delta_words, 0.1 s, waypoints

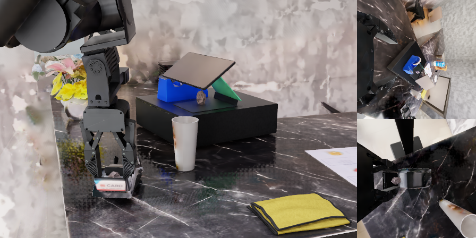R -139 349 852, 1 99 14, 100 0 -10, 50. L -177 142 1548, 76 58 -28, -32 -2 -95, 103. Camera 416, 0 26 97, 100 1 0

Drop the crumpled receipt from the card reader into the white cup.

R right 1 down 3 tipaway 0 close 42
